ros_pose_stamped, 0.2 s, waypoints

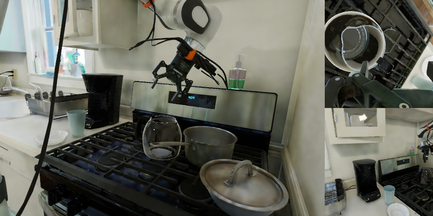R 496 -141 294, -32 40 -86, -54 67 51, 88. Camera -85 -459 389, 86 46 -21, 48 -87 4
pose: {position: {x: 0.4959, y: -0.1410, z: 0.2939}, orientation: {x: 0.319, y: -0.909, z: -0.252, w: 0.089}}
gripper: {position: 0.0878}

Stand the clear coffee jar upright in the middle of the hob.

pose: {position: {x: 0.4961, y: -0.1409, z: 0.2957}, orientation: {x: 0.319, y: -0.910, z: -0.250, w: 0.089}}
gripper: {position: 0.0880}
